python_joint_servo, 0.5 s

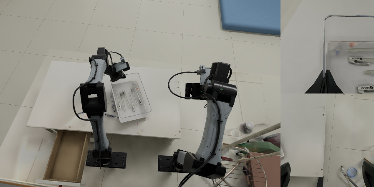R joints -12 77 98 -83 -6 -12, 278 -229 577, 48 1 -88, 4 -100 1, 98. L joints 7 125 105 -61 39 72, 466 141 374, 20 -61 -77, -93 -36 4, 2. Camera -104 16 1258, 46 2 -89, 6 -100 1
right.servo_j([-0.205, 1.341, 1.716, -1.456, -0.107, -0.213])
right.gripper.move(0.098)
left.servo_j([0.115, 2.189, 1.838, -1.059, 0.683, 1.253])
left.gripper.move(0.002)

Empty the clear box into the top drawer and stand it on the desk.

left.servo_j([0.254, 2.125, 1.897, -1.243, 0.636, 1.401])
left.gripper.move(0.000)
